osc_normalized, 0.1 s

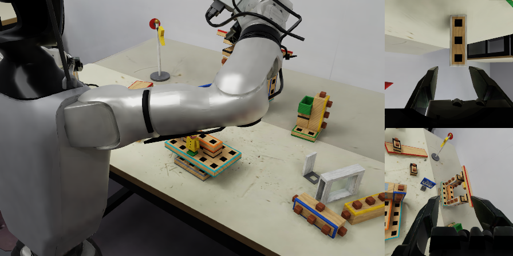R 381 -124 311, 59 65 -48, 76 -24 61, 49. L 329 409 102, 63 58 -51, -68 73 -1, 48. Camera -253 -467 541, 67 49 -55, 59 -81 0

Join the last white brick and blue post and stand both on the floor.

[0.000, 0.000, 0.000, 0.000, 0.000, 0.000, -0.22, -0.013, 0.003, -0.003, 0.001, 0.012, 0.005, -0.20]
